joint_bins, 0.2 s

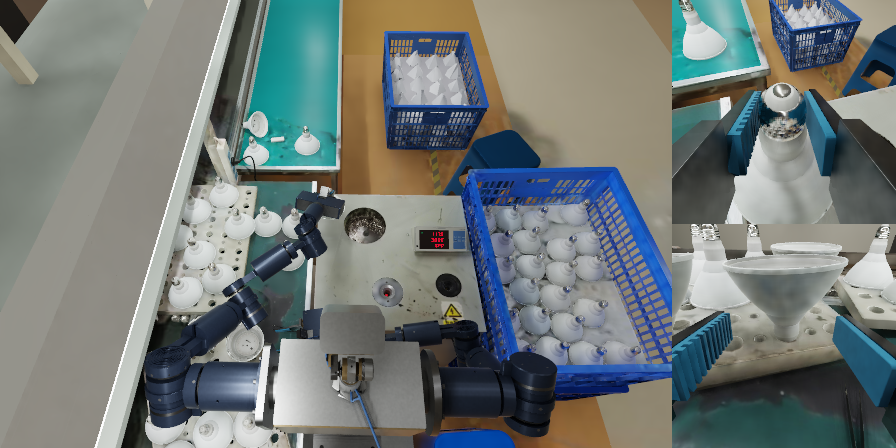R joints 133 -96 -12 79 11 1 -146, 185 214 169, -10 98 -19, 99 10 -1, 60. L joints -135 -108 143 -51 17 49 -53, 731 71 229, 83 -22 -52, -26 -97 0, 25. Camera -137 19 1407, 52 2 -85, 2 -100 0

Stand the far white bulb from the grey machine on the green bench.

128 128 128 128 128 128 128 164 120 143 120 120 110 128 143 0
